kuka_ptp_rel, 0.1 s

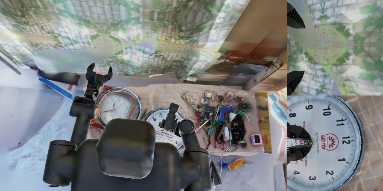R joints 8 -20 14 -102 -98 57 -79, 245 -179 50, 0 1 -100, -28 -96 -1, 11. L joints -2 11 -6 -90 9 10 -4, 587 220 223, 96 -16 -23, -16 -99 1, 94. Camera 2 -45 1420, 32 1 -95, 6 -100 1

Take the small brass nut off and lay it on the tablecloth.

R: PTP_REL {A1 -2.21, A2 -0.26, A3 2.29, A4 1.00, A5 -1.20, A6 -2.48, A7 -0.79}
R: GRIP(0.0)
